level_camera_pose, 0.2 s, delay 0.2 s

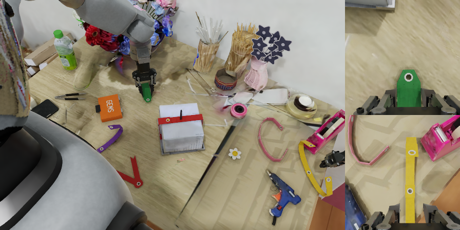R 465 734 351, -4 97 23, 99 0 14, 31. L -104 827 707, 3 99 -16, -98 0 -21, 34. Camera 848, 0 81 59, 100 0 0
R616684338496597523599500514031 L474707427503599484402500479034

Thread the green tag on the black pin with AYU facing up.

R616684338496597523599500514033 L474709427503599485402500479030
